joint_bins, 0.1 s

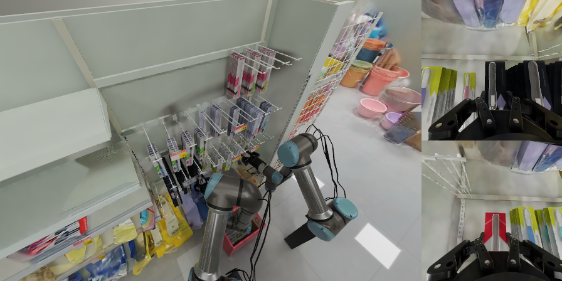R joints 92 -40 127 -257 -87 -1, 620 -178 680, 98 10 -18, -10 99 0, 58. L joints 46 -40 130 -256 -44 -11, 604 213 674, 98 4 -18, -5 100 0, 57. Camera 70 433 1690, 58 -34 -74, -50 -86 0

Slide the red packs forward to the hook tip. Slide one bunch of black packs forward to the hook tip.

128 128 130 126 128 128 73 127 128 129 127 129 128 72
